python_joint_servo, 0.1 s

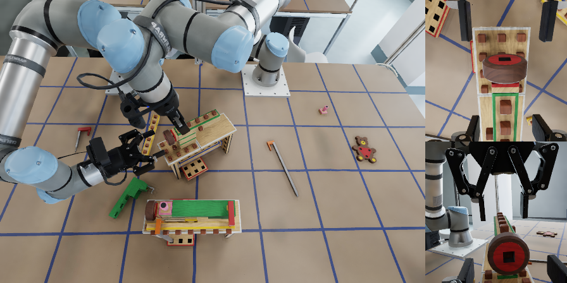R joints 81 -45 63 -18 -39 -179, 555 -117 258, -49 87 0, 87 49 -2, 79. L joints -121 -122 -53 -109 98 27, 514 -45 300, -13 23 -96, -86 -51 0, 59. Camera 869 24 809, -50 5 -87, 2 100 4
right.servo_j([1.409, -0.782, 1.095, -0.319, -0.681, -3.122])
right.gripper.move(0.079)
left.servo_j([-2.116, -2.128, -0.918, -1.895, 1.706, 0.478])
left.gripper.move(0.059)

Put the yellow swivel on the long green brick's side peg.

right.servo_j([1.384, -0.776, 1.088, -0.315, -0.684, -3.100])
left.servo_j([-2.120, -2.153, -0.823, -1.967, 1.704, 0.470])
